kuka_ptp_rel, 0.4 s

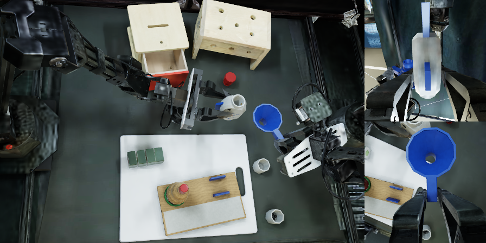R joints 33 -4 11 -32 87 100, -81 -137 232, 47 22 -85, 44 -90 1, 14. L joints 15 21 38 30 -63 166, 23 -53 166, -22 -97 0, 97 -22 0, 33. Camera -252 200 863, 32 -18 -93, -6 -98 17

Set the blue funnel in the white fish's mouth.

R: PTP_REL {A1 -7.20, A2 2.31, A3 -10.27, A4 1.12, A5 3.84, A6 -10.22}
R: GRIP(0.6)
L: GRIP(20.6)
